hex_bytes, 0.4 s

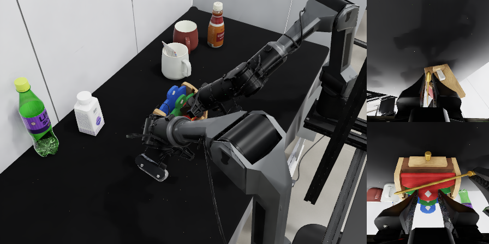R 20 688 726, -56 74 37, -55 0 -83, 44. L -30 729 623, 9 83 56, -83 -25 50, 12. Camera 787, 0 72 70, 100 0 0

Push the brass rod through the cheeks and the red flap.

80080080080080080098E7B7800825800800800E9D
